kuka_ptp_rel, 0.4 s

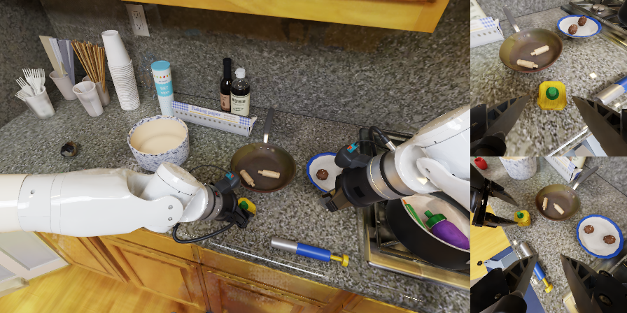R joints 59 -45 -56 -101 102 44 28, 478 -142 168, 30 37 -88, 75 -66 -2, 36. L joints -24 -37 28 -121 -125 30 36, 475 61 64, 52 -34 -78, -55 -84 0, 77. Camera 87 -15 668, 68 15 -72, 21 -98 0

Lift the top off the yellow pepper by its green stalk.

R: PTP_REL {A1 -1.35, A2 -4.39, A3 1.84, A4 -3.14, A5 7.11, A6 -4.44, A7 -6.46}
R: GRIP(36.0)
L: PTP_REL {A1 -0.14, A2 13.28, A3 1.23, A4 -1.26, A5 19.87, A6 1.59, A7 -22.20}
L: GRIP(44.9)
